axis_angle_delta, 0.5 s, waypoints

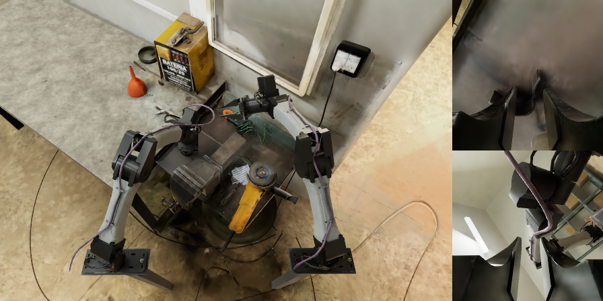R 496 -12 272, 7 94 -34, -72 -18 -67, 23. L 475 134 30, 39 -2 -92, -1 -100 2, 32. Camera -148 -18 1065, 51 -1 -86, 0 -100 0

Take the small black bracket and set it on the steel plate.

right rotation: 0.46 -0.77 -0.44 0.8; gripper: 2.3
left position: 2.4 -1.0 8.0; rotation: -0.44 -0.90 0.00 9.8; gripper: 3.2
